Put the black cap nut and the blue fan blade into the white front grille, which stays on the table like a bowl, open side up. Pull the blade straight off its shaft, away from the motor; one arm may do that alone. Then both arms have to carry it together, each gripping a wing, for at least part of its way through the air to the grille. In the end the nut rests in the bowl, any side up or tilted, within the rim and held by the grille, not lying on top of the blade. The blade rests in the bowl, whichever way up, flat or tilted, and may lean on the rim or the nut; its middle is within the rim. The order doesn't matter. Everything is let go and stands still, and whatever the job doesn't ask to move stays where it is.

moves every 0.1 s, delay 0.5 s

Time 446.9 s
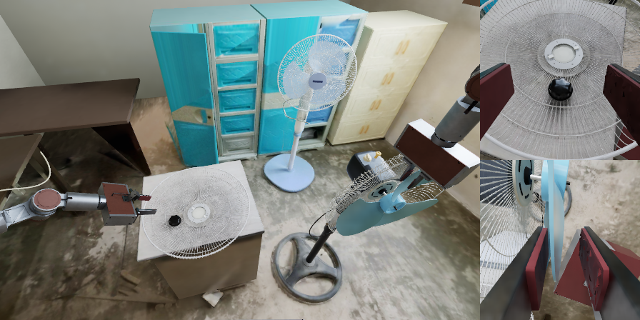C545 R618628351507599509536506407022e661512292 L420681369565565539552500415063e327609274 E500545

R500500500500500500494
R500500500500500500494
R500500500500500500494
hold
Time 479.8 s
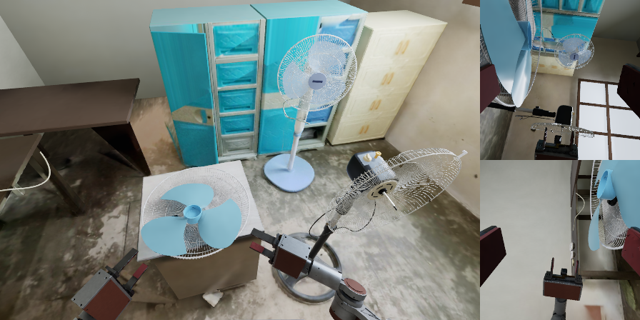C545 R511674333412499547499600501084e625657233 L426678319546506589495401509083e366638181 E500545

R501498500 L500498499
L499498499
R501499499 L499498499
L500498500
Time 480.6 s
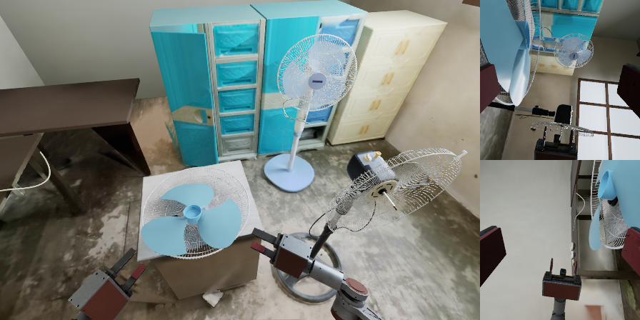C545 R511673333412499547499600501084e626657233 L425676318546506589495401510083e366638180 E500545

hold
hold
hold
hold
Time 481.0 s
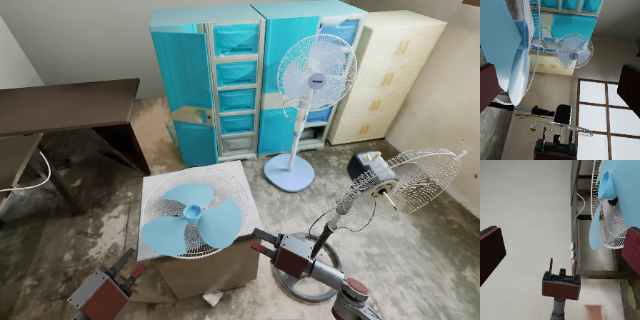C545 R512673333412499547499600501084e627657233 L425676318546506589495401510083e366637179 E500545

hold
hold
hold
hold
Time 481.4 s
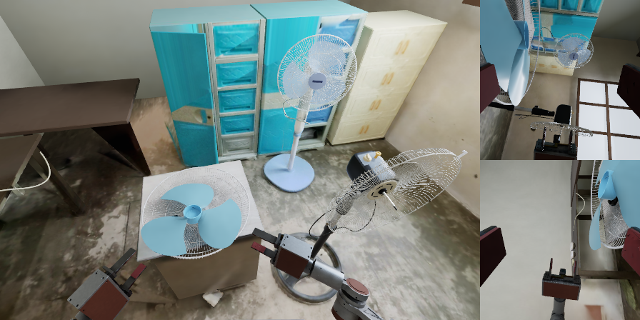C545 R512673333412499547499600501084e627657233 L425676318546506589495401510083e366637179 E500545

hold
hold
hold
hold
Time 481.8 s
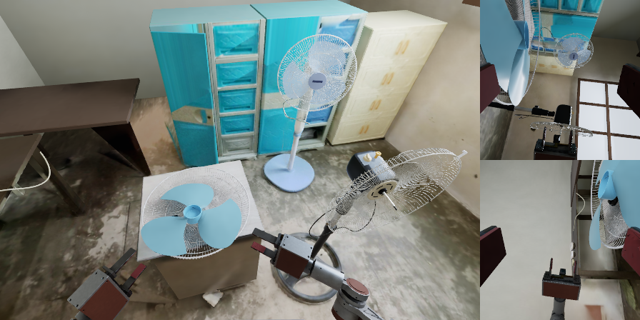C545 R512673333412499547499600501084e627657233 L425676318546506589495401510083e366637179 E500545

done
